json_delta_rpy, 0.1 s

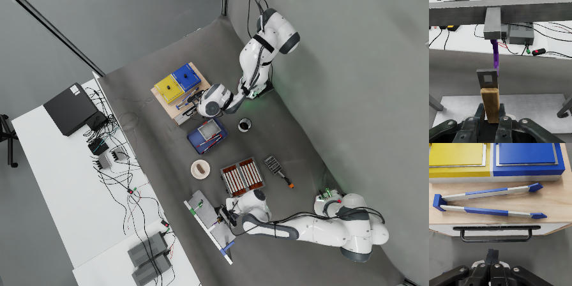R 429 -486 261, 3 -42 -91, -99 -12 2, 0. L 659 177 217, 71 13 -69, 16 -99 -2, 18. Camera 563 -58 1479, -8 -15 -99, -86 50 0

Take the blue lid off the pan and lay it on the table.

{"right": {"position": {"x": -1.0, "y": -9.4, "z": 7.5}, "rotation": {"roll": 0.8, "pitch": 0.0, "yaw": 0.0}, "grip": 0.48}, "left": {"position": {"x": 0.1, "y": 0.1, "z": -0.4}, "grip": 0.00}}
